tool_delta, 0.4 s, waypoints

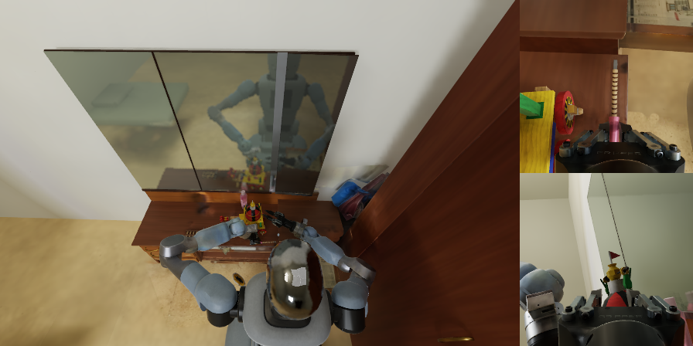R 35 1100 642, -89 -31 32, 26 21 94, 35. L 0 1322 554, 44 90 8, 3 7 -100, 14. Camera 1340, 0 75 66, 100 0 0

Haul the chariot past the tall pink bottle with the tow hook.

R501498499500500500501 L515509468500500500486
